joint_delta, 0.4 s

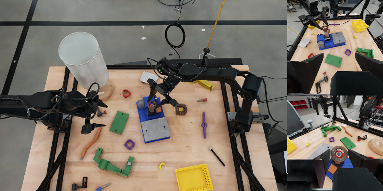R joints -27 110 76 -25 -54 -54, 75 -15 158, -59 63 -51, 73 69 0, 45. L joints 1 45 40 -36 1 3, -3 199 213, -1 -76 -65, -100 2 -2, 80. Camera -271 15 1049, 40 1 -92, 1 -100 -1

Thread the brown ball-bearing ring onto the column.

R501503492508501500455
